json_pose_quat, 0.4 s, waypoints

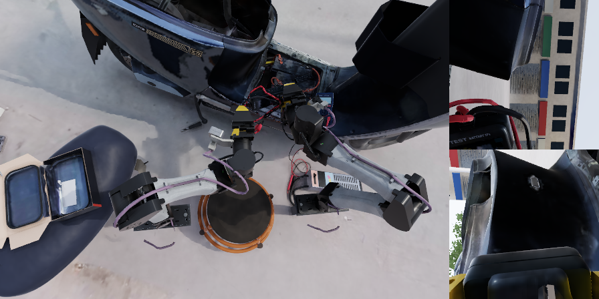R 347 -154 231, 97 5 -22, -21 -17 -96, 65. L 258 17 263, 100 -7 3, -2 7 100, 90. Camera -84 137 953, 32 -8 -94, -9 -99 6
{"right": {"position": [0.347, -0.154, 0.231], "rotation": [0.417, -0.607, 0.493, -0.464], "gripper": 0.065}, "left": {"position": [0.258, 0.017, 0.263], "rotation": [0.540, 0.496, 0.492, 0.470], "gripper": 0.090}}

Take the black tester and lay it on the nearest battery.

{"right": {"position": [0.349, -0.170, 0.233], "rotation": [0.346, -0.690, 0.535, -0.345], "gripper": 0.042}, "left": {"position": [0.260, 0.016, 0.234], "rotation": [0.488, 0.614, 0.346, 0.515]}}
